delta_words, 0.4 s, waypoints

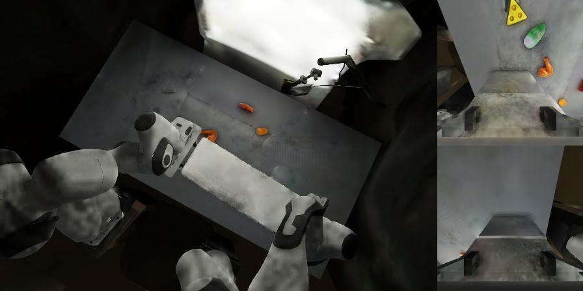R 252 1165 -36, -34 91 24, -53 2 -85, 78. L -108 1170 180, 36 91 -21, 53 -1 85, 78. Camera 1340, 0 98 18, 100 0 0

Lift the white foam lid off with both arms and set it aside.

R left 13 up 31 near 1 tipnear 1 tipleft 1 L right 6 up 36 near 6 tipnear 1
